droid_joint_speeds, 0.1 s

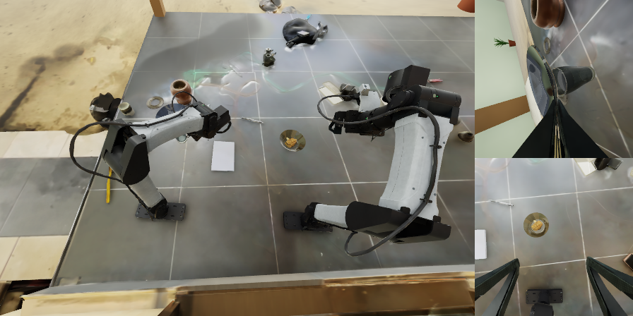R joints -13 78 98 -84 -6 -12, 274 -357 304, 46 0 -89, 2 -100 0, 98. L joints -37 101 78 -72 -58 -10, 330 240 180, 48 70 -52, -23 -47 -85, 4. Camera -95 1 750, 45 1 -89, 7 -100 3

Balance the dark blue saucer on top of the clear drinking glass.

[0.00, 0.00, 0.00, 0.00, 0.00, 0.00, 0.00, -0.01, 0.05, -0.09, 0.10, 0.00, -0.03, 1.00]
